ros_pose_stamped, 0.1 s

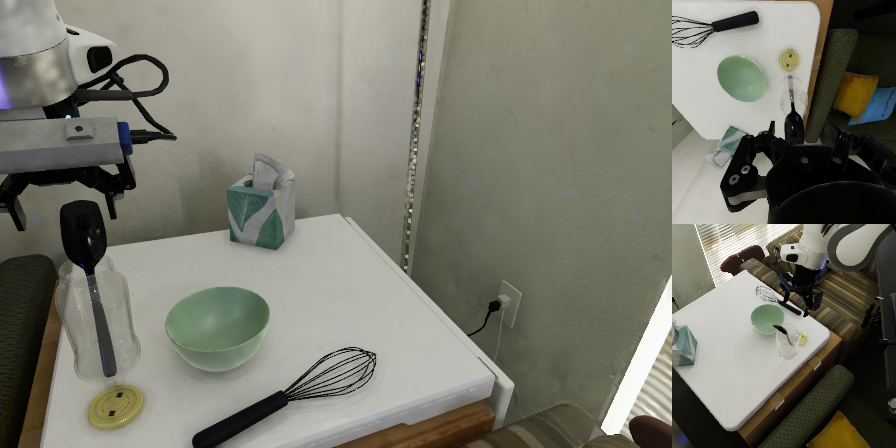R 544 152 251, 17 26 -95, -83 55 0, 88. Camera 328 -347 492, 75 48 -45, 55 -83 4
pose: {position: {x: 0.5439, y: 0.1515, z: 0.2515}, orientation: {x: -0.467, y: 0.870, z: 0.076, w: 0.139}}
gripper: {position: 0.0879}

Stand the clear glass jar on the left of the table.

pose: {position: {x: 0.5563, y: 0.1605, z: 0.2224}, orientation: {x: -0.469, y: 0.869, z: 0.076, w: 0.139}}
